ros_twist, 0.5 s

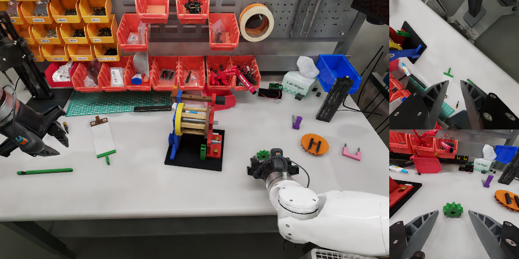R 550 -151 35, 87 3 -50, 8 -99 9, 61. L 400 406 218, 23 -14 -96, -69 68 -26, 22. Camera 85 38 672, 67 7 -74, 10 -99 0

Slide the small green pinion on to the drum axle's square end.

right_twist: {linear: {x: 0.030, y: 0.001, z: -0.019}, angular: {x: 0.00, y: 0.00, z: 0.00}}
right_gripper: {position: 0.019}
left_twist: {linear: {x: 0.000, y: 0.000, z: 0.000}, angular: {x: 0.00, y: 0.00, z: 0.00}}
left_gripper: {position: 0.023}
